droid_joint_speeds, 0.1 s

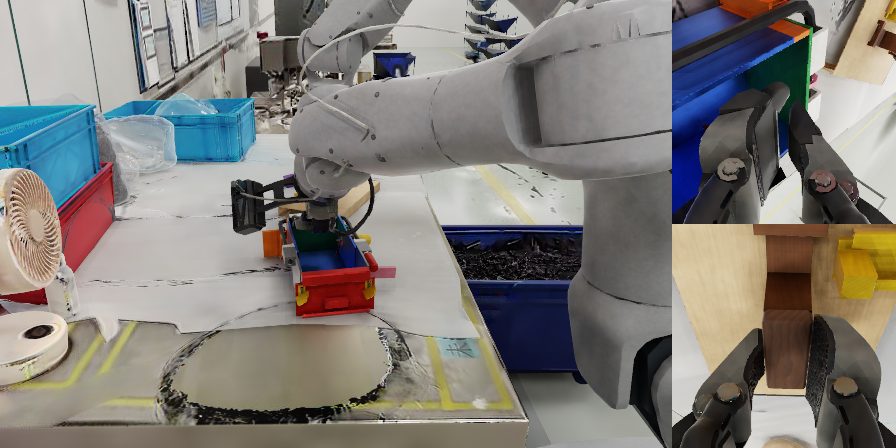R joints 55 -70 -81 -93 20 -34 39, 432 -309 51, -2 -6 -100, 91 -41 0, 24. L joints -9 -56 15 -89 -73 20 -26, 467 -29 80, 13 -74 -67, 12 -66 75, 0. Camera 447 791 400, -2 -93 -38, -100 2 0

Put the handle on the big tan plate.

[-0.02, 0.04, 0.00, 0.03, 0.01, -0.03, -0.02, 1.00, 0.00, 0.00, 0.00, 0.00, 0.00, 0.00, 0.00, 1.00]
